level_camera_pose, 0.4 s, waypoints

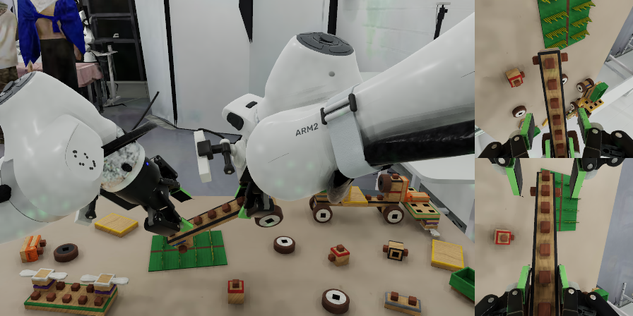R 13 322 599, -28 86 43, -14 -48 87, 32. L -93 335 589, 50 73 47, -14 -47 87, 56. Camera 528, 0 36 93, 100 0 0
R503581400472586543486452587032 L477584397550573547486453587056

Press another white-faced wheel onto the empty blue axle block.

R503581400472586543486452587000 L483593403550573547486453587056
